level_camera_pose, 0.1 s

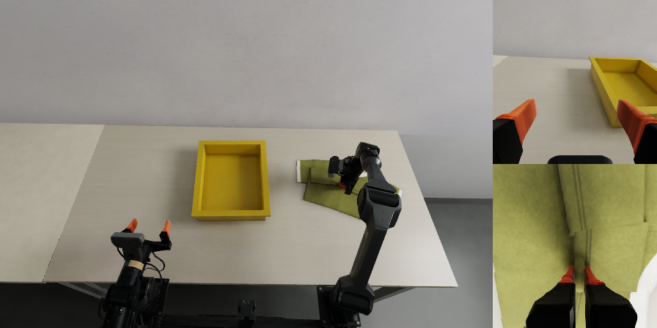R 408 971 566, -9 100 0, 29 2 96, 11. L -283 823 330, 8 23 97, 100 -7 -6, 100. Camera 996, 1 83 56, 100 -2 0
R602743391491600500529502596011 L429706332508523597600493494100

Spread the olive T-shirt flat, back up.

R605743397492600504535499594000
